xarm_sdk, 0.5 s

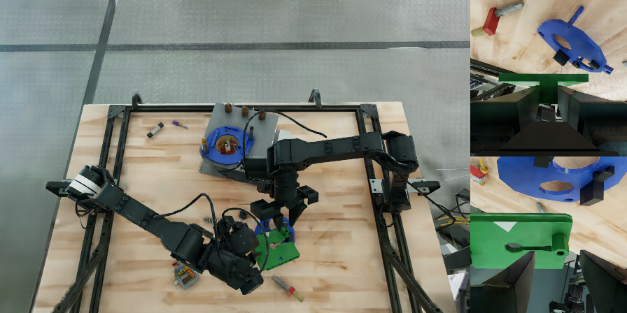R -102 -110 148, -67 -4 -74, 38 -88 -29, 37. L -170 -26 160, 19 -68 -71, 89 42 -16, 18. Camera -310 19 1023, 43 1 -90, 0 -100 -1
right.set_servo_cartesian([-101.6, -110.1, 148.4, -158.6, 37.2, 36.5])
right.set_gripper_position(392)
left.set_servo_cartesian([-170.4, -26.4, 160.1, -166.9, 43.5, 124.2])
left.set_gripper_position(191)

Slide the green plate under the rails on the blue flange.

right.set_servo_cartesian([-32.7, -81.3, 249.1, -141.6, 11.6, 56.6])
right.set_gripper_position(847)
left.set_servo_cartesian([-111.0, 2.2, 198.2, -164.7, 46.9, 143.9])
left.set_gripper_position(0)
